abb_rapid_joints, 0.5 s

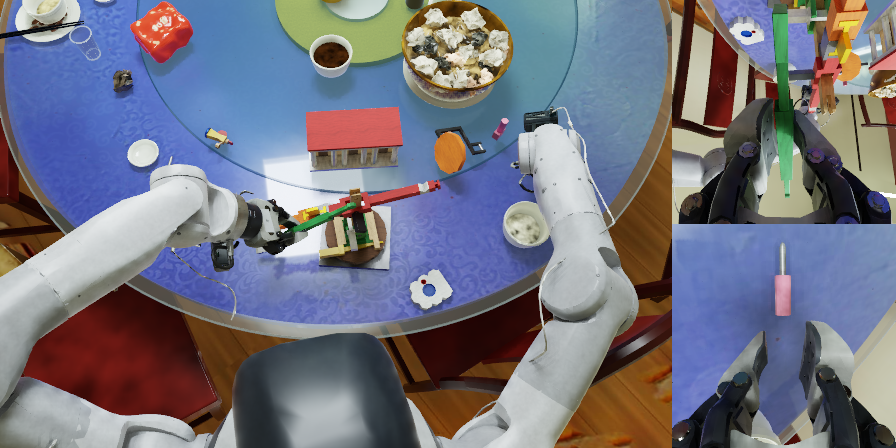R joints -159 60 114 -50 31 12 53, 603 -494 55, 28 -38 -88, -8 -92 38, 26. L joints -65 -54 56 -113 152 34 23, 376 57 271, 14 -59 -79, 98 19 3, 12. Camera 58 -22 1139, 36 1 -93, 1 -100 -1
T_ROB_R: MoveAbsJ [-158.7,60.0,114.1,-49.5,31.0,11.9,53.1], vmax, fine, tool0;
T_ROB_R: g_MoveTo 25.9;
T_ROB_L: MoveAbsJ [-65.0,-53.6,56.0,-112.9,152.5,34.5,23.2], vmax, fine, tool0;
T_ROB_L: g_MoveTo 12.4;

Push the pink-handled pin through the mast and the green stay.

T_ROB_R: MoveAbsJ [-163.7,60.9,114.8,-43.8,31.7,9.7,52.2], vmax, fine, tool0;
T_ROB_R: g_MoveTo 26.9;
T_ROB_L: g_MoveTo 0.0;
